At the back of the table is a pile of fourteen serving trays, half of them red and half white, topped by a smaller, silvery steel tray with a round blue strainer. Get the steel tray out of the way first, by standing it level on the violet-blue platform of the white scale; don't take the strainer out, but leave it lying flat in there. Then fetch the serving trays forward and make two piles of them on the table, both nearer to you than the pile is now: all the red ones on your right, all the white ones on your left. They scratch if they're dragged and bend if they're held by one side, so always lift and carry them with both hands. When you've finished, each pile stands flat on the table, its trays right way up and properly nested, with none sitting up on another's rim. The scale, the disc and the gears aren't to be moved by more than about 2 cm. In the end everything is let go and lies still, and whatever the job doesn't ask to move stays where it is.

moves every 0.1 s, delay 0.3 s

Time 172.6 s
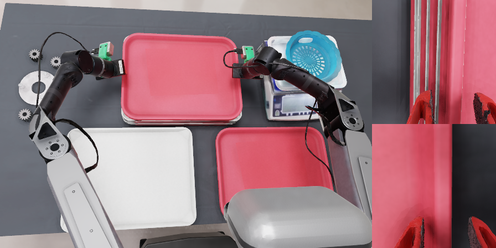C573 R580730363499596527600501502024 L471730360543585532589454502024

hold
R500500500500500500475 L500501500500500499476
R500500500500500500475 L500501500500500499476
R501500500500500499487 L500501500500500500488
R501500500500500499490 L499501500500500500492
R500500500500500500490 L499501500500500500492
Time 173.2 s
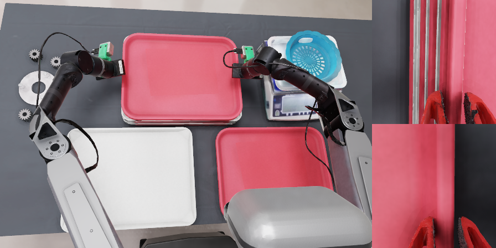C573 R580730364498596527600501502011 L472730360544584532588453502009

R500500500500500500490 L500500500500500500492
R500497500 L500498500
R500495500 L500496500
R501490500 L499491500
R500486499 L499486500
R500481501 L499482501
R500478503 L498477503
R500482504 L499481505
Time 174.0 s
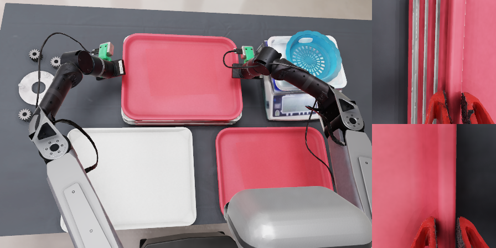C573 R580730363499596527600501502011 L472730359544584531588453503009

R500487504 L499487504
R500492503 L500492503
R499493502 L500493503
R499493502 L500493503
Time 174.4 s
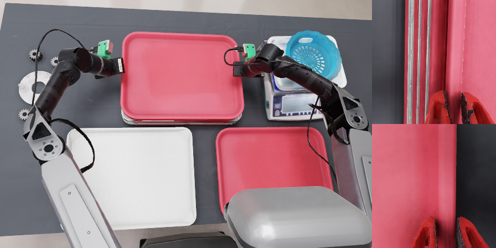C573 R579726363499596526600501502011 L472726359543585531588453503009

R499494503 L500493502
R499496502 L500494502
L500496501
L500498501
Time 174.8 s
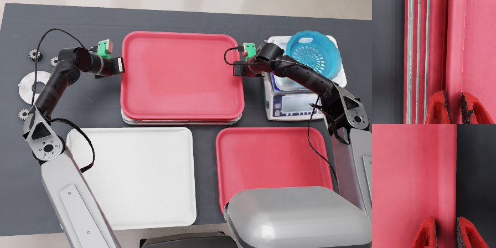C573 R579725363499596527600501502011 L472725360543585531588453503009

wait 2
R503499495 L504497496
R506497490 L507496491
R509497488 L508495488
R511496489 L507496488
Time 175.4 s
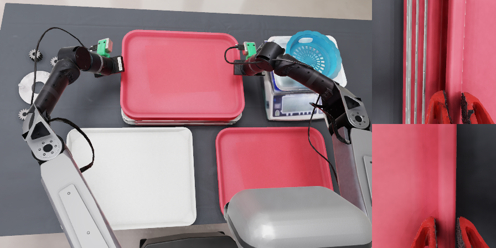C573 R579724363499596527600501502011 L472724360543585531589454503009

R511496489 L507495489
R511496489 L508495489
R511496489 L508495489
R511496489 L508495489
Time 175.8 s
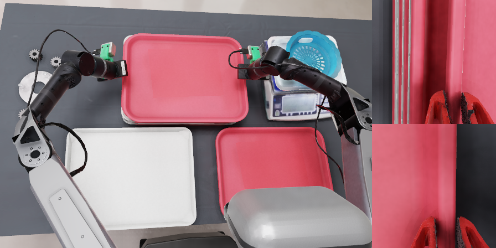C573 R583723358499596527600501502011 L475723355543585531589454503009

R508498493 L504497493
R508498493 L505497493
R509497491 L507496491
R510496489 L509496489
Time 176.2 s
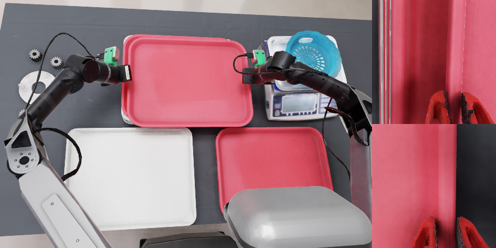C573 R586721354498596526600501502011 L478722350543585531589454503009

R511496489 L509496490
R511496489 L508496490
R511496489 L508496489
R511496489 L508496489
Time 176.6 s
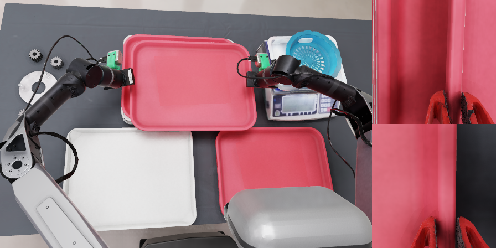C573 R589720350498596527600501502011 L481720347543585531589454503009

R511496489 L509496489
R508498493 L505497493
R508498494 L505497494
R509497492 L507496492
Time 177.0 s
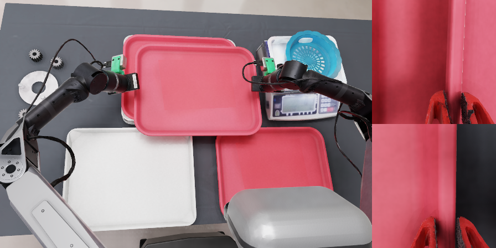C573 R592719346498596527600501502011 L485719342543585531589454503009

R510496489 L509496489
R511497488 L509496489
R511497488 L509496489
R511497489 L509496489
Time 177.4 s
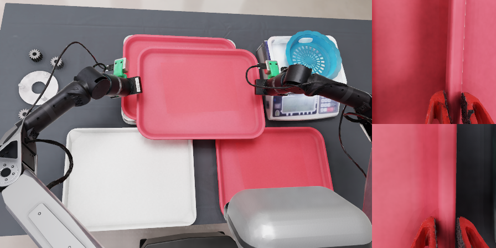C573 R595717342498596527600501503011 L487718339543585531589454503009

R511497489 L509496489
R511497489 L509496489
R508498493 L506497493
R509498493 L506497493
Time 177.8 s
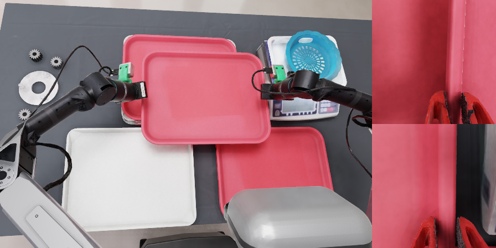C573 R599716338498596527600501503011 L491716335543585531589454503009

R510498491 L508496491
R510497488 L510496489
R512497488 L510496489
R512497488 L510496489
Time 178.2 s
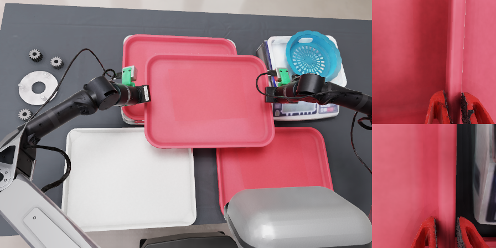C573 R602714335498596527600501503011 L494715331543585532589454503009

R512497488 L510496489
R512497488 L510497489
R512497489 L510497488
R508499492 L507498492
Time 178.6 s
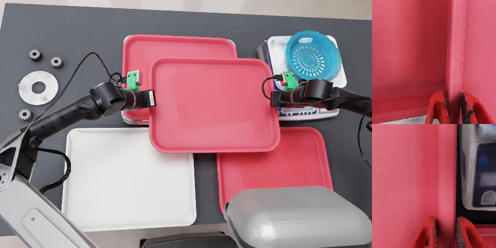C573 R606713330498596527600501503011 L498713327543585532589454503009

R509499492 L507498493
R510499490 L508498491
R511499488 L510498489
R512500488 L511498489
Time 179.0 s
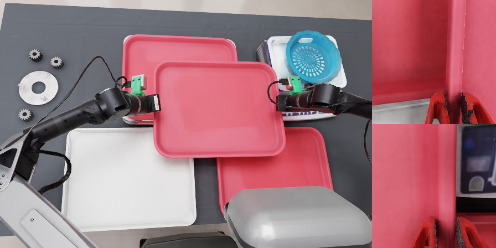C573 R609712327498596527600501503011 L501712323543585532589454503009

R511500490 L510499490
R511500489 L510499490
R512501488 L511500489
R513501488 L512501489
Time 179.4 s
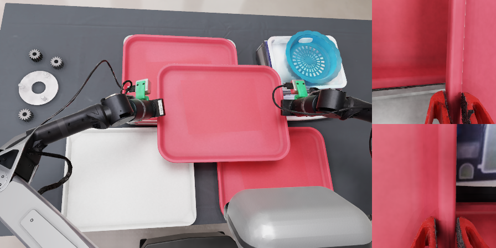C573 R612711323498596527600501503011 L505712319543585532589454503009

R514502488 L512501489
R514502488 L512502489
R514503488 L512502488
R514503487 L512502488500499500492
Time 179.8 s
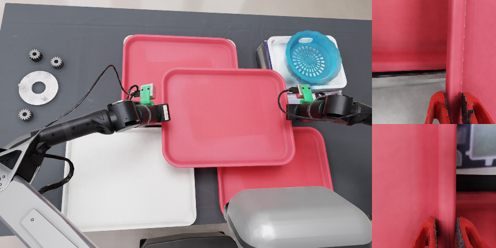C573 R616710320498596527600501503011 L508711316543585532589454503009

R514504487 L512502488
R510503491 L508502492
R510503492 L508502493
R511503491 L510502491
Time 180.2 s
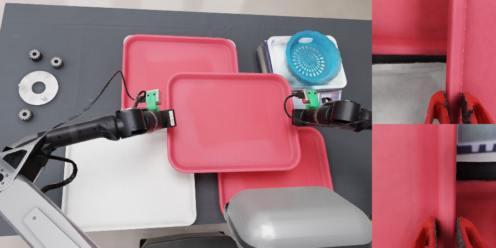C573 R620710315498596527600501503011 L512711312542585533589454504009

R514503488 L512502488
R515504487 L513502488
R514503488500500499490 L513502488
R514503488 L513502489
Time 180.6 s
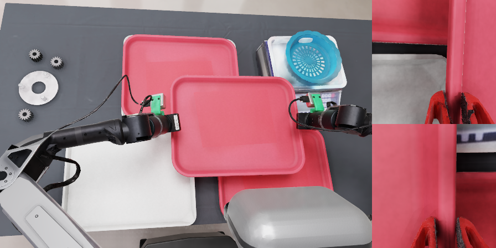C573 R624710312498596527600501503011 L516711308542585533589454504009

R514503488 L513502488
R514503487 L513502488
R510504491 L509502492
R510504491 L509503493
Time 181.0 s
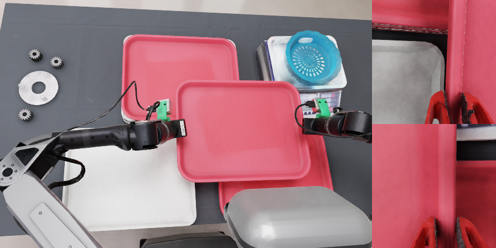C573 R628710309498596528600501503011 L520711305542585533589454504009

R512505491 L510504491
R514506488 L513504488
R514506487 L514504488
R515505487 L514504489
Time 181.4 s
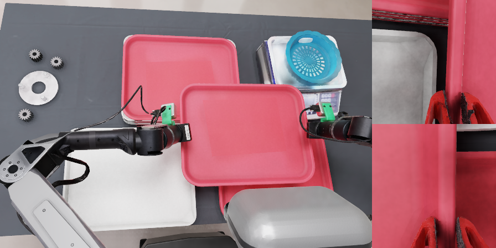C573 R631710306498596528600501503011 L523711302542584533589454504009

R515505487 L514504489
R514506487 L514504488
R514506487 L513504488
R510505491 L509503492
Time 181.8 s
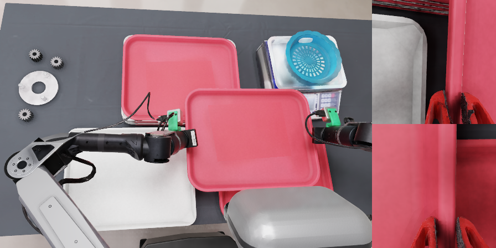C573 R636711302499596528600501503011 L528712298542585533589454504009

R510505491 L510503492
R512505491 L511503491
R515505488 L514504489
R515505487 L515504488
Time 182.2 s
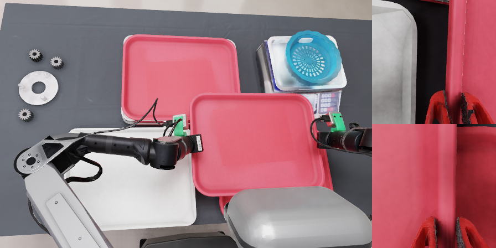C573 R640712298498596528600501503011 L532713295542585533589454504009

R515505487 L515504488
R515506487 L515504488
R514506487 L514504489
R514506487 L514504488
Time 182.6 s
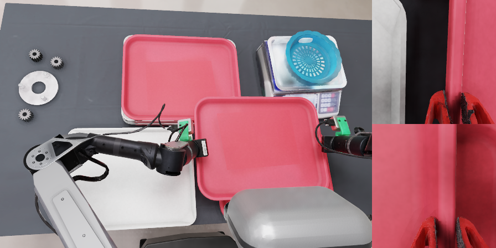C573 R644713295498596528600501503011 L536714291542584533589454504009

R512505490 L511503491
R512505490 L512503491
R513505489 L513503490
R515505488 L515504488
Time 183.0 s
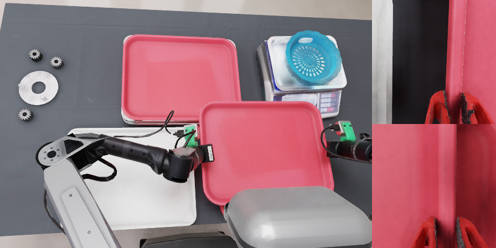C573 R649714291498596528600501503011 L541715287542585533589454504009

R515505487 L515505488
R515506487 L515504489
R514506487 L515504488
R514506487 L515504488
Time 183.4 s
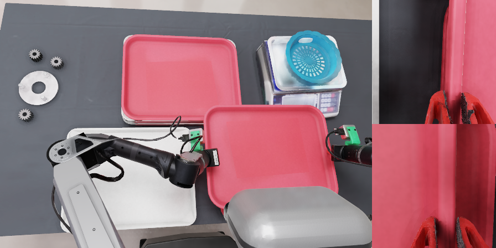C573 R653715288498596528600501503011 L545716284542584533589454504009

R513505488 L514504489
R513508489 L513507490
R512511490 L513509490
R512513490 L513511490
